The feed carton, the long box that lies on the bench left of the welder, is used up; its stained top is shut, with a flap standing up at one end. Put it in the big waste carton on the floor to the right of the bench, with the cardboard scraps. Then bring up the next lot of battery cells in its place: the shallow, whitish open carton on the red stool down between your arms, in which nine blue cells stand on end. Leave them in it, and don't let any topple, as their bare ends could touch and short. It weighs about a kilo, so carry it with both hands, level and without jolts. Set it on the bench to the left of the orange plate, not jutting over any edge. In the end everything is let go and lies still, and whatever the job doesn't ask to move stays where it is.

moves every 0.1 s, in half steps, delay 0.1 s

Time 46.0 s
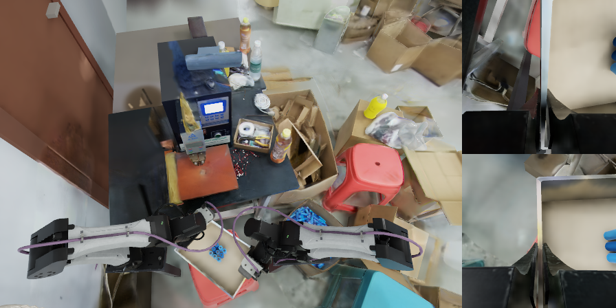C560 R512720262446551434422499563005 L463728295527593523568498427005

R437352508500536500496 L484352547501536506496
R428350516500534502496 L476350546501534506496
R417358529502528502496 L458358546499528506496
R404364538501524506496 L441366551499524506496
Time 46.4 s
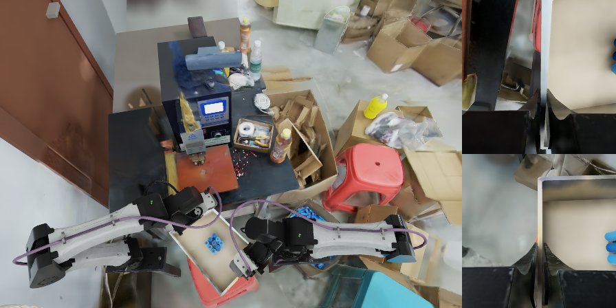C560 R506699262437552442433500574005 L462707304531593518555498417005

R401394547501520506496 L431394550499520506496
R407418550501514506496 L427418550499514506496
R413436552502510504496 L433434548499512506496
R415446557502508504496 L437444553500510504496
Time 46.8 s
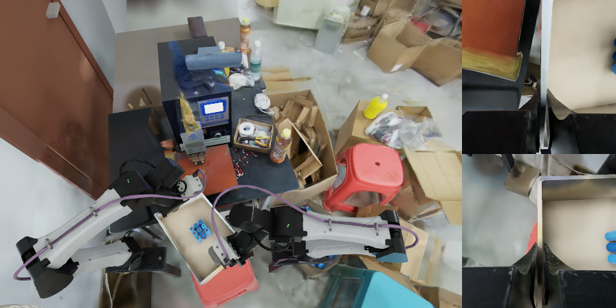C560 R493685268432552448440501580005 L453694313532593516549499413005

R414454561502508504496 L437450555500510504496
R418464559504506504495 L441460553500510504496
R418470563504506504495 L441466557502510504496
R418476565504506504495 L439470559502510504496
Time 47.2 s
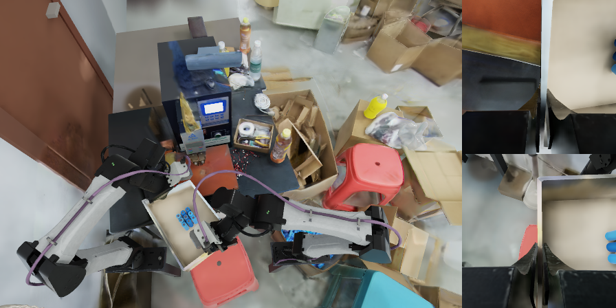C560 R482681276431552450442501582005 L443689322532593515546498411005

R429480558503504506496 L447472549500508504496
R426482560505504507495 L447474553502508504496
R424484563503504506495 L443476557502508504496
R435484552506504505495 L454476544502506502496
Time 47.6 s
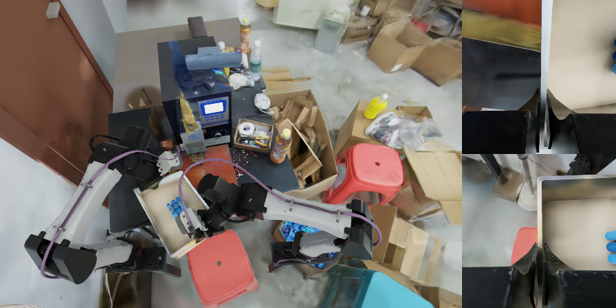C560 R473680284430552451444502583005 L435689331533594514544498410005

R435488554506504505495 L454478546502506502496
R433488556506504505495 L451478550502508502496
R424490565505504507495 L443480557502506504496
R422496567505504507495 L442482561502506502496
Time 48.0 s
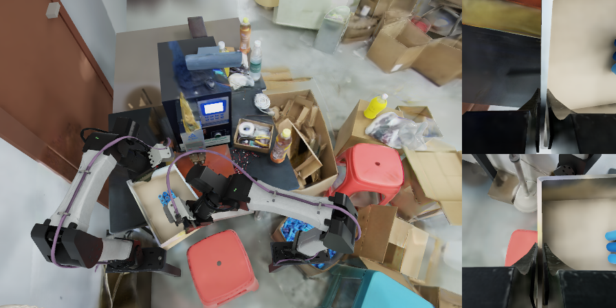C560 R464680291429552452445502584005 L427689338533593513542497409005

R426496564505504507495 L445484555502506502496
R428496562505504507495 L445484553502506502496
R428496562506502505496 L443484551502504504496
R428498562506502505495 L441486551
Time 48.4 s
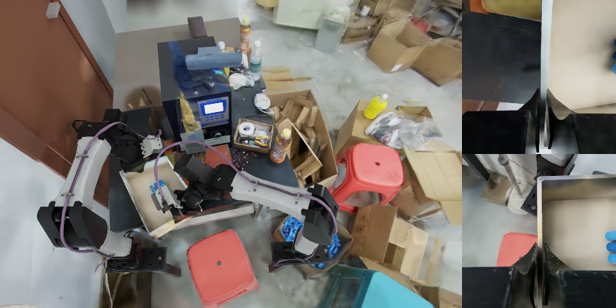C560 R455681299428552454447502585005 L419690347533594512541497409005

R428498562506502505495 L441486551
R428500560505502507495 L441486549502504502496
R428502560505502507495 L441488549
R428502560505500507495 L440488547
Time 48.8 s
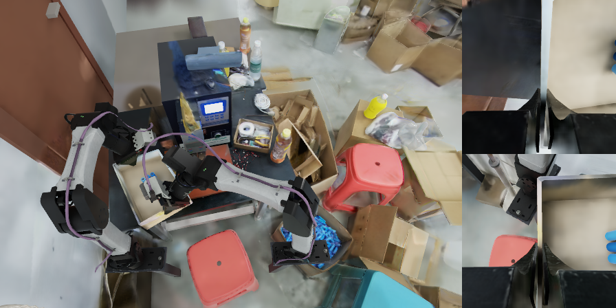C560 R446682306428552454448503585005 L411692354533594512540497408005

R429504558505500507495 L436490544
R427504556505498507495 L436490540
R427506552506498505495 L433490534502500502496
R427506548506496505495 L431490530
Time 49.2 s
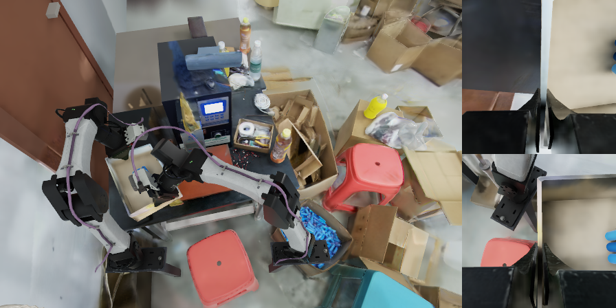C560 R436684313428552455448503586005 L401693361533594512539498408005

R430506538505494507495 L430490518502496502496
R431508530505492507495 L431492510502496502496
R434510516505492507495 L432494494502494502496
R435514506505492507495 L431494484502494502496
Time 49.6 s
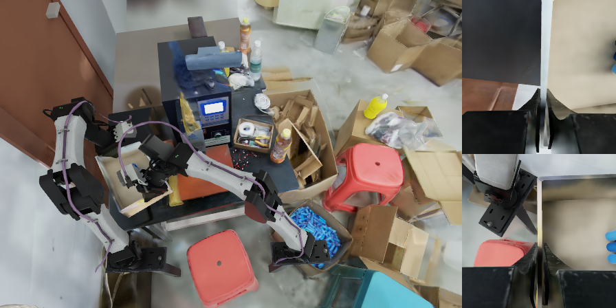C560 R427686317429552452445503584005 L390696363532594513543498410005

R440524495505496507495 L442504477
R443532487503498506495 L452516474
R449548491504508504495 L473534488500510498496
R446558503506516505495 L481536506504518502496
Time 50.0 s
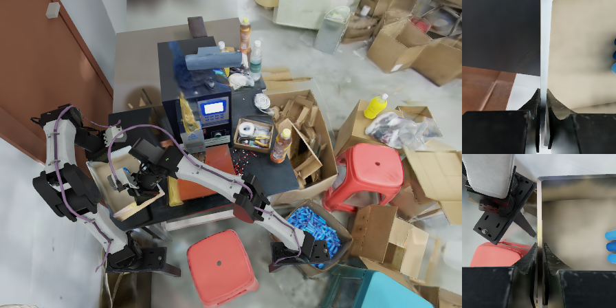C560 R421689314431552449443503582005 L382699359533594512545496411005

R446564517507524507495 L491536529508522503496
R456556524506530505495 L509542537504524498496
R464548525504532502495 L523544538500526496496
R467544529502534502495 L526544541500526496496
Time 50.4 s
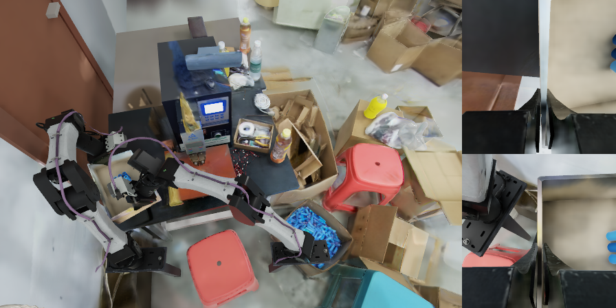C560 R415701314427551455448500585006 L379708362531594511537498407005

R469544531502532502495 L526542541502526496496
R469544529502532502495 L527544539502526496496
R471544530502530502495 L525544534500522496496
R471544530502528502495 L523544532500522498496
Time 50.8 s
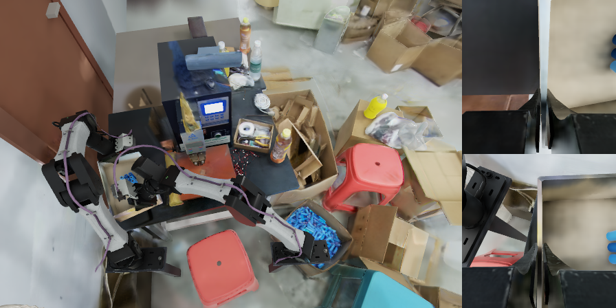C560 R413709316423552464458500591006 L383716368533594507527498404005

R473544530504524502495 L518542528502518498496
R473544530504522502495 L512538525502516498496
R471536528504518504495 L504526520502512500496
R471536528505516507495 L500524518502510502496
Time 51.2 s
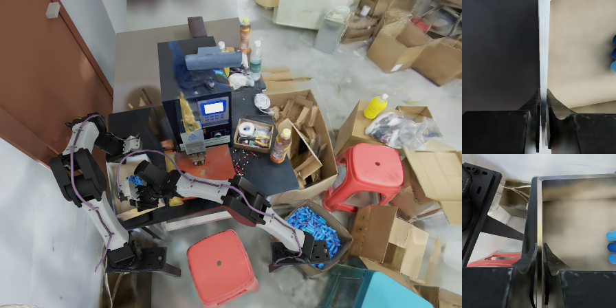C560 R413715317421553469465503594006 L387724371536593504519497402005

R469538527507514507495 L498522518504510502496
R471538528507514507495 L496522518504510502496
R472532526505512507495 L495516516504508502496
R472532526505512507495 L497516516502508502496
